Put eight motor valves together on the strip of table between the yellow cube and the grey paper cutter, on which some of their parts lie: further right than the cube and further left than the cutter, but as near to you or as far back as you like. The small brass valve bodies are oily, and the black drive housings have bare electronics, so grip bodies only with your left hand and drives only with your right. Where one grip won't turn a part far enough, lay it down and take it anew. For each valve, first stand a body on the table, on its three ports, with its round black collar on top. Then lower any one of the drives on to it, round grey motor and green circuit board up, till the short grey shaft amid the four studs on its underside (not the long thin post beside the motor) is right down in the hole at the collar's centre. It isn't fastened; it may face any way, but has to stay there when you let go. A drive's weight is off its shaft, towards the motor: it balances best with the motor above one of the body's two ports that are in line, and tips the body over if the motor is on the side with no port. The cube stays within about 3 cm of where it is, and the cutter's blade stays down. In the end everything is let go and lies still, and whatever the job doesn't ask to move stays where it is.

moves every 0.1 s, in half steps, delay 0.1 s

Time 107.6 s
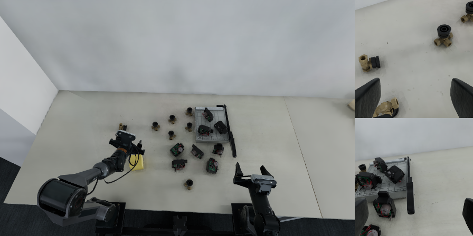C557 R578695323506528596599512491100 L446711362509562578595519474073

L438506477488468489500
L450504481490474491500
L455506477490474486500
L460504478490476486500
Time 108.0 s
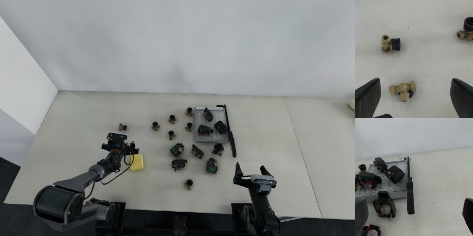C557 R578695323506528596599512491100 L437712360499566575598514489073

L461504476491476484500
L475502483495484489500
L489510495498490492500
L496516502498494492500
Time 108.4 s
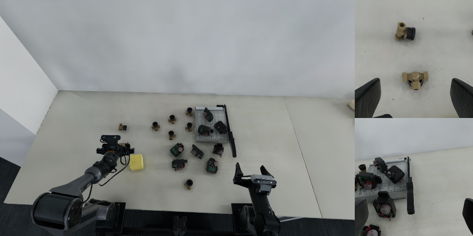C557 R578695323506528596599512491100 L431713357494569572600507501073

L498518506500496493500
L496518507499496494500
L494516508501496496500
L493516510501496496500
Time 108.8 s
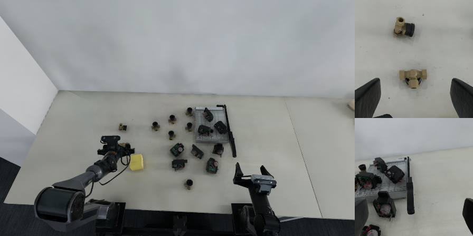C557 R578695323506528596599512491100 L432716357496570571600504502073

L493514510501496496500
L494510506
L495504504
L494502501
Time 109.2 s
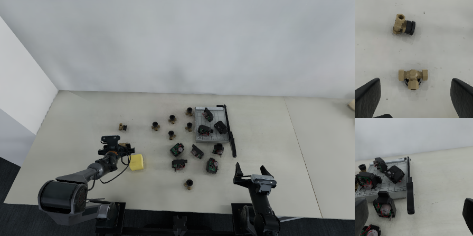C557 R578695323506528596599512491100 L431718358497571571600502503073

L494500501
L494500501
L494500501
L494500501
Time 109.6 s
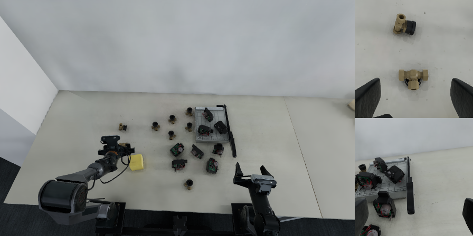C557 R578695323506528596599512491100 L431718358496571571600501504073

hold
hold
hold
hold
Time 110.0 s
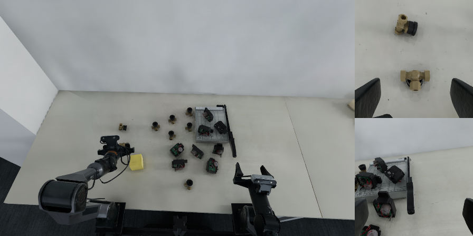C557 R578695323506528596599512491100 L431718359496570571600501504073

L501520513
L500540524501498498500
L500554536
L498556542
L500544539
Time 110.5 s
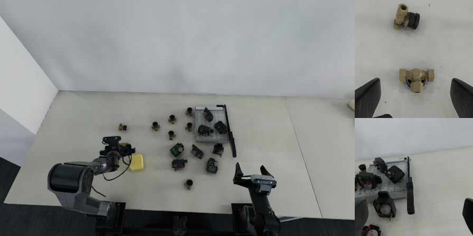C557 R578695323506528596599512491100 L430727361495572569600502505073

L503530536507500500500
L503516528507500500500
L502510523
L503502517504502498484
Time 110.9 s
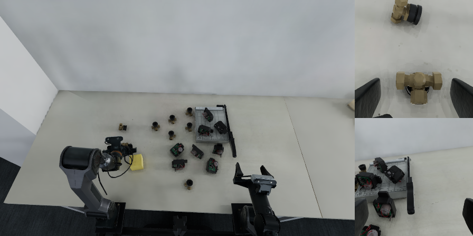C557 R578695323506528596599512491100 L430733365495571570600502506073

L504498512503502499484
L502494511503500499492
L502494511
L501494510
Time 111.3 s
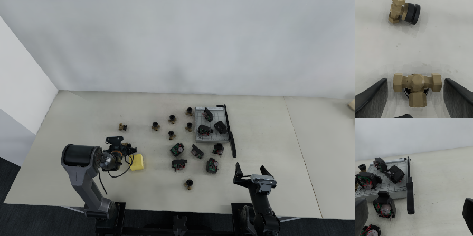C557 R578695323506528596599512491100 L430734365496571570600501505058

L501494510
L500496507
L499496504
L499498502500500500474
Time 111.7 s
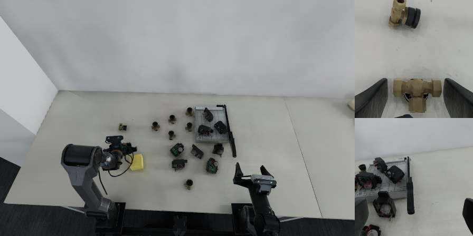C557 R578695323506528596599512491100 L430733366496570571600501505058

L500500500500500500474
L501500498500500500486
L501500498500502500486
L500500500500500500486
L502472501499502502490
L503444502497506505490
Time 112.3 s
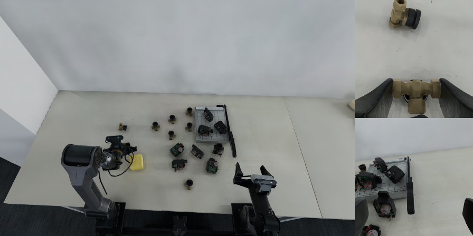C557 R578695323506528596599512491100 L430733367495570571600501505047

L511448502489516509490
L518466505482526512490
L519488501476532515490
L516498498474534517490
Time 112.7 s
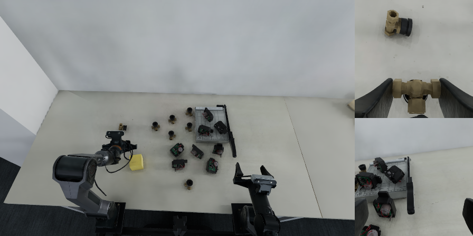C557 R578695323506528596599512491100 L432727367498575566600505497047

L509500497475536519490
L503498495475536522490
L496494495476534525490
L490492493476534525490
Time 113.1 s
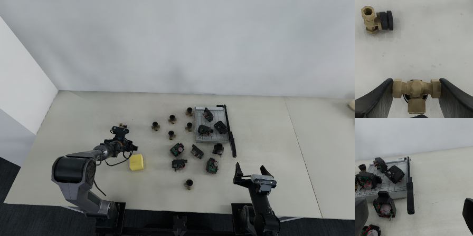C557 R578695323506528596599512491100 L434728366502585553596513476047

L482490490476532525490
L477490487473532525490
L472492484473530525490
L467494480472530527490
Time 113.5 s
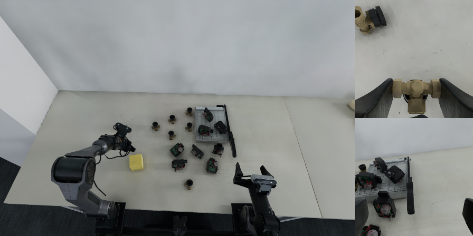C557 R578695323506528596599512491100 L432727365499591541588520457047

L464500475469528528490
L459506472467526528490
L456512468465524527490
L453512466463524526490
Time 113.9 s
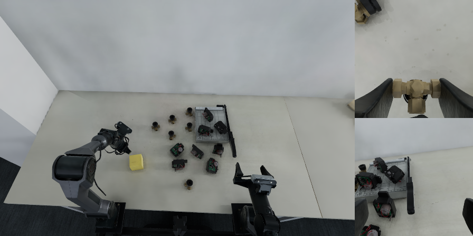C557 R578695323506528596599512491100 L427727362492596526577523440047

L450510466463524526490
L449508465463524526490
L447504464462522525490
L444500465462520525490
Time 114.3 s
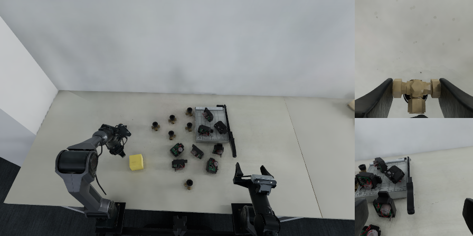C557 R578695323506528596599512491100 L420729357482598510565520427047

L443496464460520526490
L443492464460520526490
L440488464459520525490
L440486467459518525490
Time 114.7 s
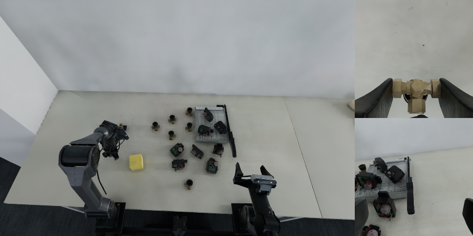C557 R578695323506528596599512491100 L413729353470595494554512417047

L455488474471512519490
L468504479478506514490
L477514484486504510490
L480520487487502508490
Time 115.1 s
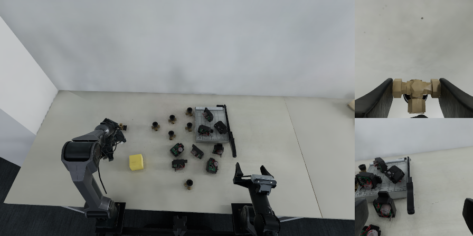C557 R578695323506528596599512491100 L407729350461591483547504412047

L482516488490502508490
L485516490491502506490
L486514493494500506490
L486514493494500506490
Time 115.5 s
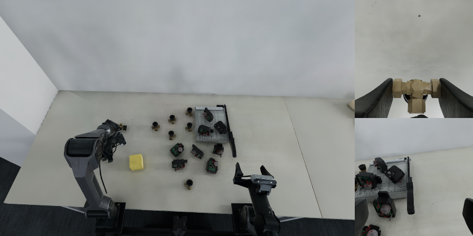C557 R578695323506528596599512491100 L406732349459589480545501411047

L486514493494500506490
L486510493497500505490
L488504492
L490500493
